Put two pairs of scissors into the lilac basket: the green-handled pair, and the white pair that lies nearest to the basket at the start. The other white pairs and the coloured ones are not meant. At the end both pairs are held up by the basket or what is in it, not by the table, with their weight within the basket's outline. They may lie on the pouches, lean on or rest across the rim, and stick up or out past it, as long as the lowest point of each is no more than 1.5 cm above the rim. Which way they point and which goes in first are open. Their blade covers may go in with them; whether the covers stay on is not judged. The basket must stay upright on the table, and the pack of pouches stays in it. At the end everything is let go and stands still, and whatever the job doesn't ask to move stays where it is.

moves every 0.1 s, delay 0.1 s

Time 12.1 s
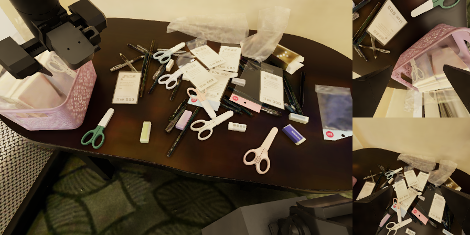C556 R534536340488566574599500516085 L440568332479593529430506429086

L517509468503529503500
L516511468504528504500
L515514468504527504500
L513516470504525504500
L511516472504523504500
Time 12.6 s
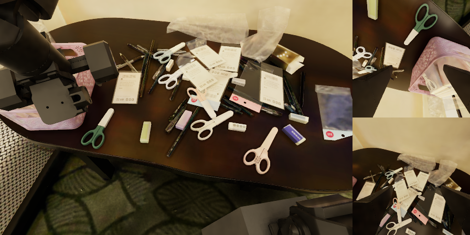C556 R534536340488566574599500516085 L447574316492590542405505470086

L509516474504521504500
L508516477504519504500
L506515480504516504500
L504512484503513503500
L503508489503510502500
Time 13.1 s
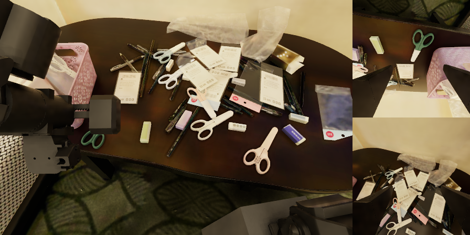C556 R534536340488566574599500516085 L451581304502587549400500503086

L502505494502506501500
L501502498
hold
hold
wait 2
L498506501500500500460
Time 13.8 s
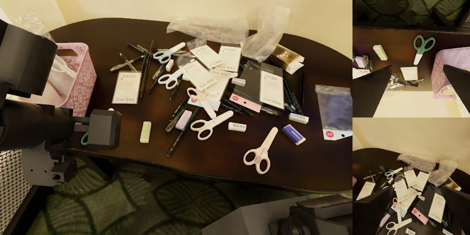C556 R534536340488566574599500516085 L451583302505586551401499511086

L496511502500500500460
L495514503500500500460
L495514504500500500473
L494514504500500500495
L495513503
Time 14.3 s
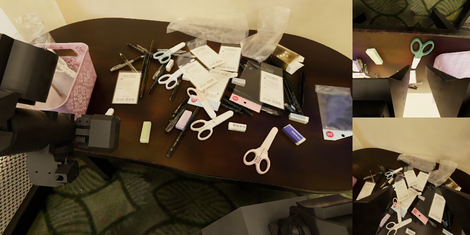C556 R534536340488566574599500516085 L449589304504586551401499510019

L495514503
L497509502
L498509503
L499511504
L499514504501500500500
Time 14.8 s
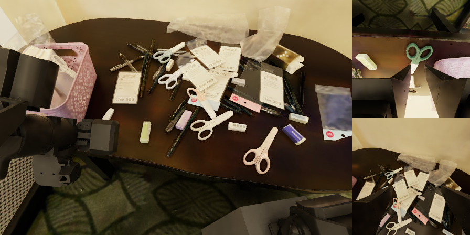C556 R534536340488566574599500516085 L447594305504586551401499510022

L499513503
L499512503
L499509503
L499507502
L500507502
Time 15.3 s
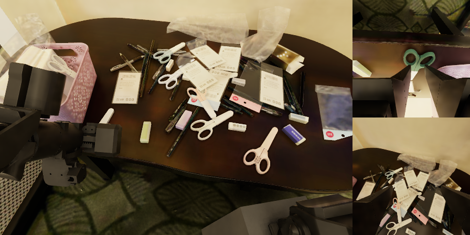C556 R534536340488566574599500516085 L447599306505585552401499510022

L501507502
L500505502
L500503501
hold
L500501500500500500478
